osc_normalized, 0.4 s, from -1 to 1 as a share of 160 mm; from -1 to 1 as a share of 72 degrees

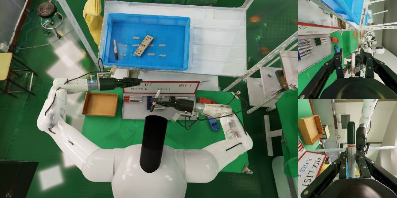R 350 -20 324, 16 99 0, 0 0 100, 16. L 456 59 347, 20 -94 -27, -5 -29 96, 47. Camera 32 10 1247, 33 -1 -94, 1 -100 1

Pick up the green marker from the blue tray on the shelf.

[0.000, 0.000, 0.000, 0.000, 0.000, 0.000, 1.00, 0.501, 0.336, 0.179, 0.327, -0.100, 0.113, 0.03]
